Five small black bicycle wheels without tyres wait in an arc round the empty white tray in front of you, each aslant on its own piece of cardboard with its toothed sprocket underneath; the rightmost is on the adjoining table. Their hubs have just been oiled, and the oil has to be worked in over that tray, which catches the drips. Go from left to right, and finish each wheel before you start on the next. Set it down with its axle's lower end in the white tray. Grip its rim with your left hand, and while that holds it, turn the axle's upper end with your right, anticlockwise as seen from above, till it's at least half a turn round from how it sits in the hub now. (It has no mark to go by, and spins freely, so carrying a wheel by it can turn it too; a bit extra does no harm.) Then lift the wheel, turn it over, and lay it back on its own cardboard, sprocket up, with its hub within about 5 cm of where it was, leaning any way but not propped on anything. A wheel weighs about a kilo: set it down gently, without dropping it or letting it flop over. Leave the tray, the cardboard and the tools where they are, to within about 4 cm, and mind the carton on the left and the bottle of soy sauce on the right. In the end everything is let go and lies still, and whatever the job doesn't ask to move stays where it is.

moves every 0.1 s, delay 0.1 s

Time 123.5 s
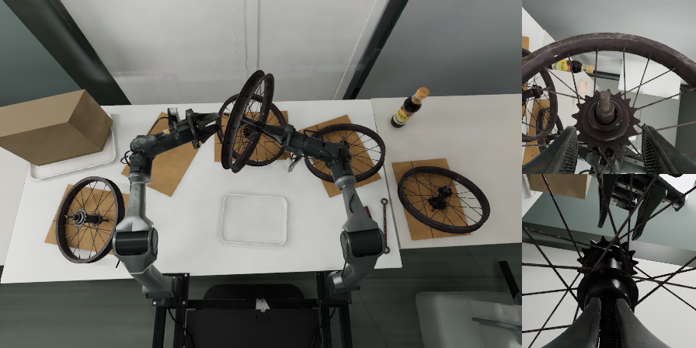C570 R511704361408502540493401488009 L477703369587514547507402516044

L519503512
L516503510
L512502508
L510501507
L509500506
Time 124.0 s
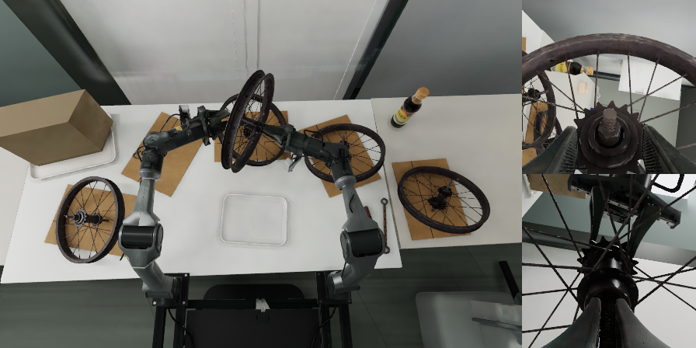C570 R511704361409502540493401488009 L484705373587514548507402516044

L509500506
L510501506
L509501506
L506501504499498499460
L504501503499498499460
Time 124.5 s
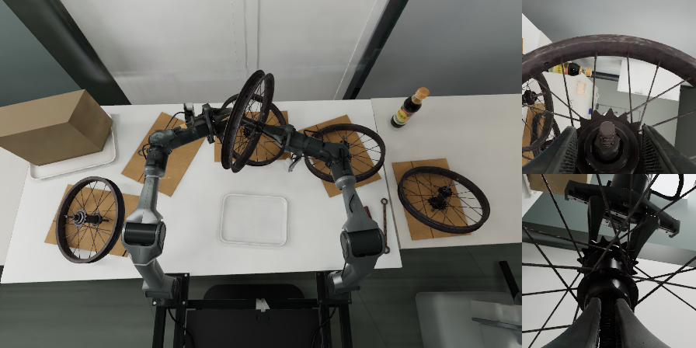C570 R511704361409502540493401488009 L487705374587513548506401516036

L502501502499498500472
L502500502499498500484
L502500502499498500484
L502500502499498500484
L501500502
hold
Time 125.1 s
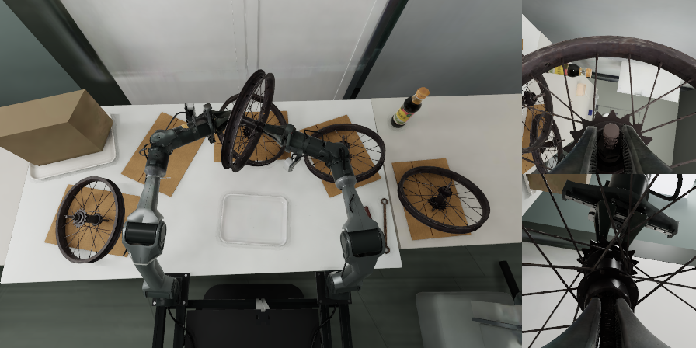C570 R511704361409501541493401488009 L488705375587513548506402516017

hold
R498500499
hold
hold
R499504500499499499540 L500491497501500498490
R499509501499499499540 L500482495503500497490
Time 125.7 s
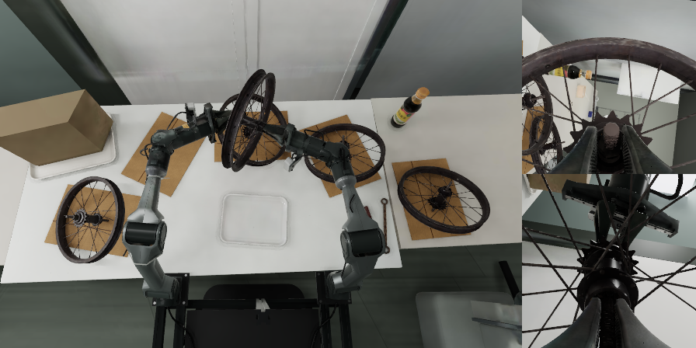C570 R511703361409501541493401488014 L488706375586514549506402518017

R509510497498500499540 L500469493506500496490
R518515492497500497526 L500452490509501495490
R528519486495501498512 L499444490509501494490
R536523483493502499500 L497441490508500493490
R532528489491502498500 L492445493507499493490
